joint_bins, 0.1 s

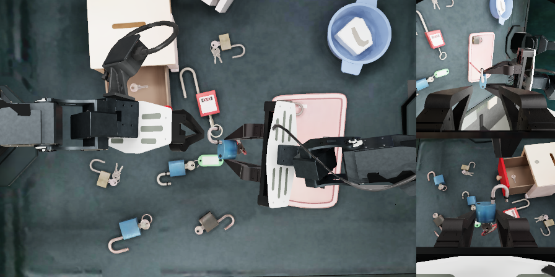R joints 6 -7 26 -17 28 -155, -35 -18 179, 5 69 -72, 100 -8 -2, 29. L joints 1 -16 22 -5 39 -86, -7 47 243, -5 -71 -70, 0 -70 71, 38. Camera -2 16 869, -2 0 -100, -1 -100 0

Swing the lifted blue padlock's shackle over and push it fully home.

128 128 128 127 128 130 0 128 128 128 128 128 128 178
